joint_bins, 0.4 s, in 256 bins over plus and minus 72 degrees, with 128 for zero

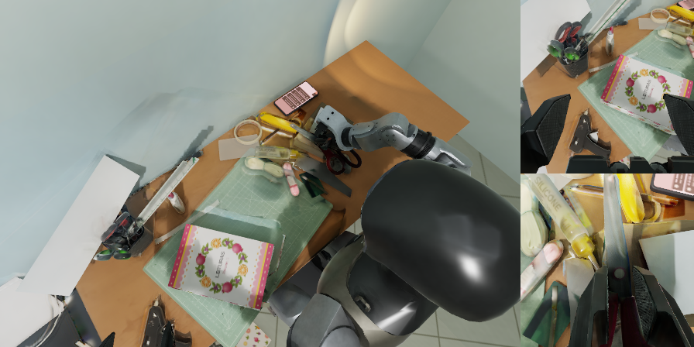R joints -17 -54 3 -19 73 63 -20, 298 -201 87, 62 15 -77, 24 -97 1, 19. L joints 51 69 89 -3 -43 45 -85, 163 344 285, 68 -40 -61, -48 -88 3, 82. Camera 91 166 770, 31 -24 -92, -62 -78 0

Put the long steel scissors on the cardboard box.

110 132 137 166 112 118 138 0 128 128 128 128 128 128 128 255
